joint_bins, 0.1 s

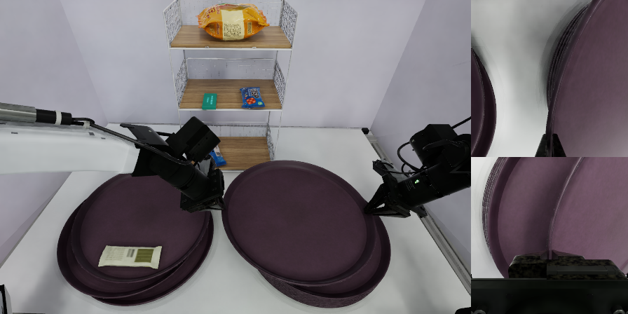R joints 1 79 52 -52 -30 9, 257 -311 129, 16 50 -85, 3 86 51, 7. L joints -49 104 76 -31 13 -56, 265 38 126, 15 -50 -85, 3 -86 51, 5. Camera -84 5 589, 75 0 -66, 1 -100 1

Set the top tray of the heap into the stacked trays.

119 132 129 125 127 117 0 124 134 133 129 125 124 0
